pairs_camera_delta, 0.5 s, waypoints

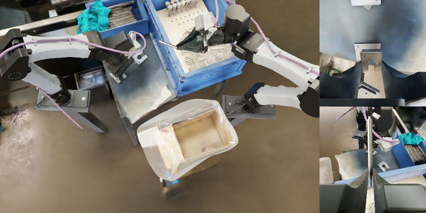R 70 -209 856, -99 13 10, -11 -98 15, 8. L -176 -150 1043, 22 9 97, 67 71 -22, 39. Camera 1024, 0 -26 -97

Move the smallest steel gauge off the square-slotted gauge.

R: position x=+0 y=+0 z=+0 rotation rx=+0.1 ry=+0.0 rz=+0.1 grip=-8 | L: position x=+34 y=+53 z=-10 rotation rx=-0.6 ry=-0.7 rz=-1.3 grip=-39
